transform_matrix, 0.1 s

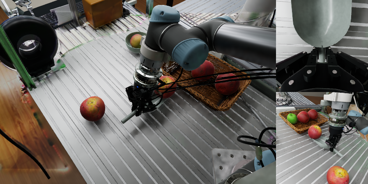R 438 126 44, -2 28 -96, -100 -6 0, 17. Camera 121 391 712, 46 -39 -80, -64 -77 1
matrix: 0.062 -0.998 -0.016 0.438 -0.958 -0.064 0.278 0.126 -0.279 -0.002 -0.960 0.044; gripper: 0.017

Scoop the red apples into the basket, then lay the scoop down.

matrix: 0.062 -0.998 -0.017 0.439 -0.959 -0.064 0.278 0.094 -0.278 0.000 -0.961 0.045; gripper: 0.000
